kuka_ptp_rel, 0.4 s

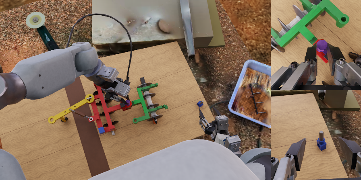R joints -118 44 13 109 37 26 34, 236 -356 203, 86 -16 -49, -18 -98 0, 55. L joints -25 -78 100 -72 -40 -12 51, 373 -59 239, -38 -34 -86, -67 74 0, 15. Camera 101 9 1213, 30 -11 -95, -35 -94 0

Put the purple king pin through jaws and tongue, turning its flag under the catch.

R: GRIP(56.3)
L: PTP_REL {A1 -0.12, A2 0.06, A3 0.04, A4 -0.26, A5 0.12, A6 0.08, A7 -0.26}
L: GRIP(25.3)
